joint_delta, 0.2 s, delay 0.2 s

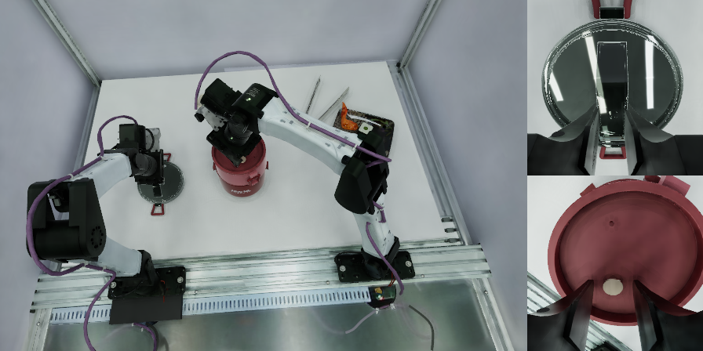R joints 50 117 115 -68 -1 1, 279 38 181, 23 28 -93, 77 -64 0, 44. L joints -1 89 45 -23 1 1, 303 300 36, 42 -2 -91, -3 -100 1, 24. Camera -151 -8 888, 46 -2 -89, -7 -100 -2

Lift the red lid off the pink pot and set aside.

R503489494500505505501 L498508493511491499476
